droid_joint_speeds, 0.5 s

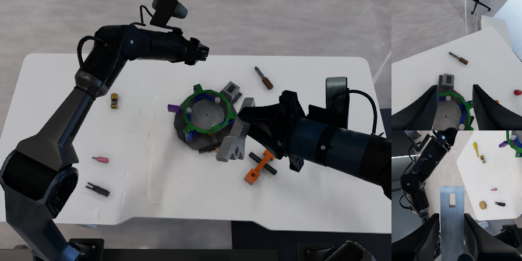R joints 36 60 -76 25 51 70, 204 -75 422, 48 77 -43, -33 -30 -90, 26. L joints -25 108 -108 -27 52 11, 446 18 293, 46 -60 -66, -53 -78 34, 39. Camera 2 1 852, 40 2 -92, 2 -100 -1

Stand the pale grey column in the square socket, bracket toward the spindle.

[-0.36, 0.10, 0.12, 0.49, -0.17, 0.74, 1.00, 0.00, 0.00, 0.00, 0.00, 0.00, 0.00, 0.61]
